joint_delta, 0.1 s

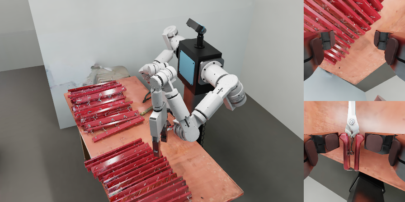R joints 156 -115 24 78 -122 99 68, 233 141 49, -1 29 -96, 36 -89 -28, 26. L joints -148 -74 113 -107 -70 148 -22, 436 430 204, -9 -2 -100, -67 -73 7, 102. Camera 871 1474 1298, -28 -78 -56, -94 34 0

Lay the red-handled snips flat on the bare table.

R508499484493508474562489
